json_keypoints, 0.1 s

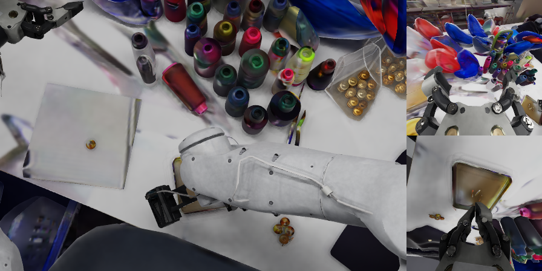R 287 7 46, 0 -1 -100, 72 70 0, 0. L 462 336 321, 93 -28 -25, -28 -96 3, 120. Camera 199 -6 1025, 16 6 -98, 34 -94 0
{"right": {"points": [286.2, 8.0, 165.7, 279.4, 0.1, 45.7, 293.7, 14.0, 45.6]}, "left": {"points": [350.3, 369.9, 351.3, 441.9, 269.1, 323.5, 481.2, 403.6, 318.8]}}

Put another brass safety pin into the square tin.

{"right": {"points": [284.5, 2.8, 167.4, 273.1, -9.8, 47.5, 296.1, 14.4, 47.4]}}
